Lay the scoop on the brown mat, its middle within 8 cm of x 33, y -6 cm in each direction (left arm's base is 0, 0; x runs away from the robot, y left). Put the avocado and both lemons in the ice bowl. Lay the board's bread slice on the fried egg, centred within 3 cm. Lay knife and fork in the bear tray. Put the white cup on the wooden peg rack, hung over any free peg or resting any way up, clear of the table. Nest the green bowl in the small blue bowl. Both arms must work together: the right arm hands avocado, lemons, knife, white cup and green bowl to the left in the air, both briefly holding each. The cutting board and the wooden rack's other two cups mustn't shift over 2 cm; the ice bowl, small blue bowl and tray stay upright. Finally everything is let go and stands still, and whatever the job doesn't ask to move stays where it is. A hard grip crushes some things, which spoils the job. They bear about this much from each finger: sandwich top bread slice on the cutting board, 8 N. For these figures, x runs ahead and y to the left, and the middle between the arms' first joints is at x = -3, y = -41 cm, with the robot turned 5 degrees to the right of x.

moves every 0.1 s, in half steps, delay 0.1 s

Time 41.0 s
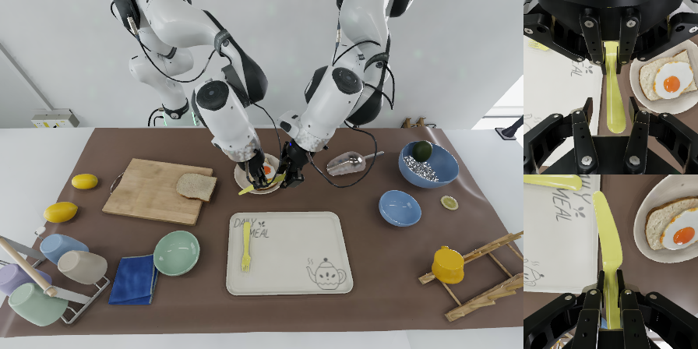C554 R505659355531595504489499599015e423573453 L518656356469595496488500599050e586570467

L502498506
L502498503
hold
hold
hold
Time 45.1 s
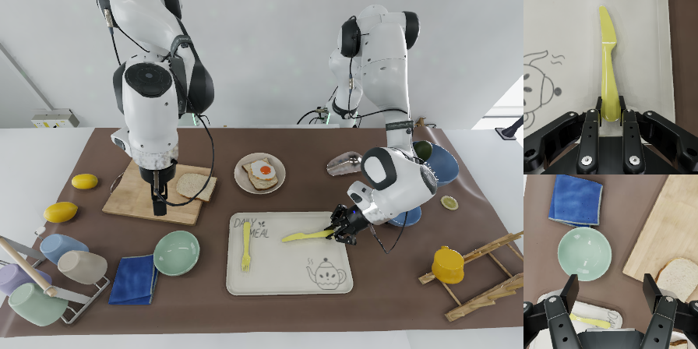C554 R430643325470595489471502596074e416574448 L558696329452588497496501600023e588587440

R353512381485484544500 L473502488503502508490
R353516381485484544500 L473500488503502508490
R361528385487486540500 L472500489503502508490
R366540388488486534500 L472502489504502509490
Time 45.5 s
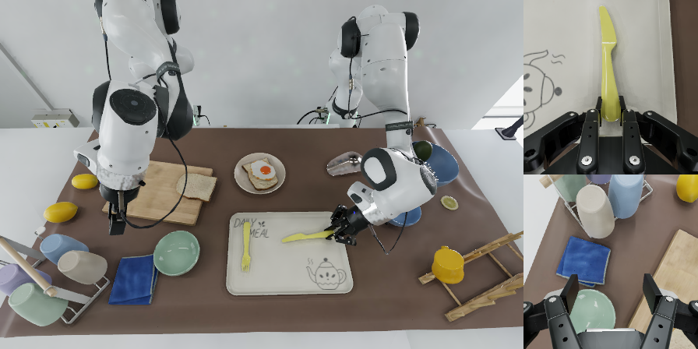C554 R404644313451585481465500594074e415577443 L557695329451587497496502600023e588588439

R403550408492490523500 L476504491503500508490
R435554424494492515500 L484504495505500506490
R474536442495494506500 L492504496
R500518453494494505500
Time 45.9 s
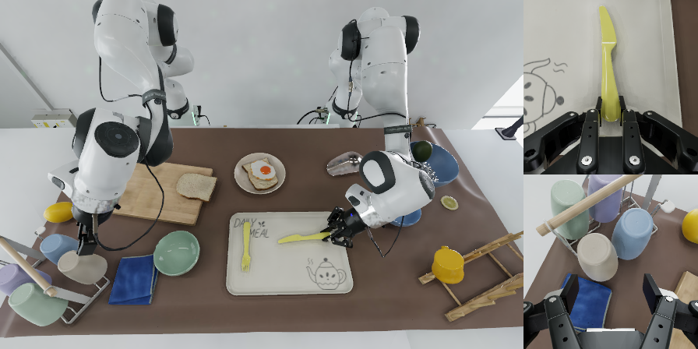C554 R389652305444580479463498593074e414581438 L554696328448586498497500600023e588589438

R510502460495496504500 L498496501
R512498463495496504500 L500496503
R512498463495496504500 L499496506
R512502466495496504500 L501496504
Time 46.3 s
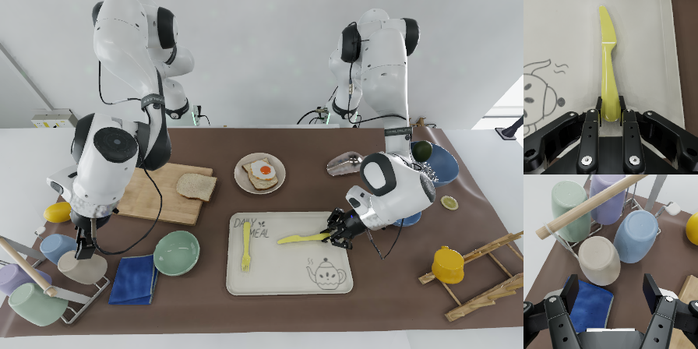C554 R389652304444580478462499593074e414582436 L554696327448585499497500600023e588590437

R510504470 L501496504
R508504474 L501496504
R502500483 L501496504
R500496493 L501496504
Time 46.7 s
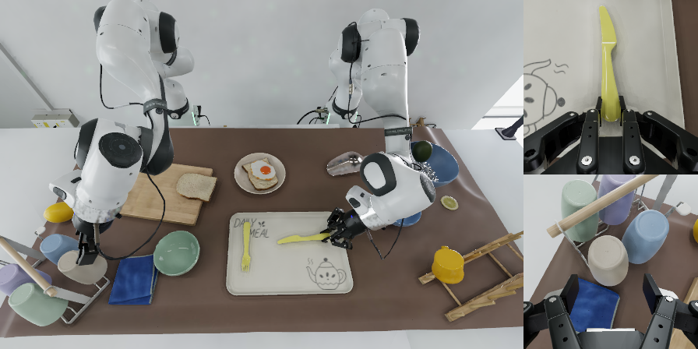C554 R391653300443579476461499592074e415584435 L554696327448585499497500600023e588590437

R497494500 L501496504
R498494504 L501496504
R499496506 L501496504
R500498507 L501496504
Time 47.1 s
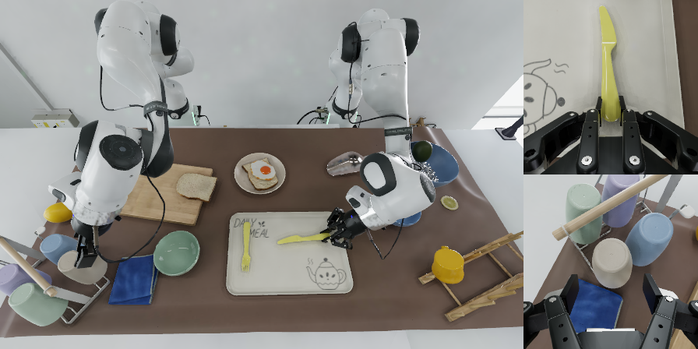C554 R390652300443578476461500592074e415585434 L554696327448585499496499600023e588590437

R502498506 L501496504
R502500506 L499498506
R500500507 L499500506
R500500507 L501500504
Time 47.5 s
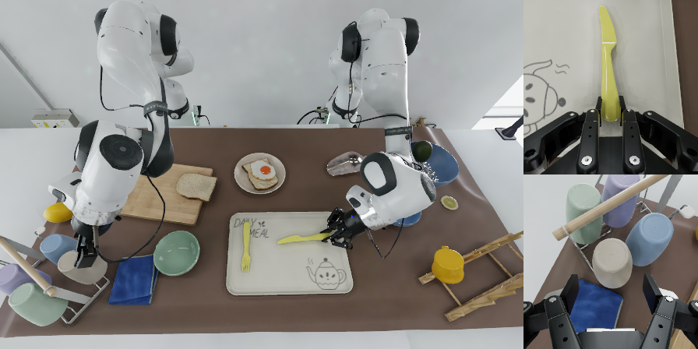C554 R390652300443578476461500592074e415585434 L554696327448585498496500600023e588590437

R499500506 L501502504
R499500506 L501502504
R499500506
R500502507
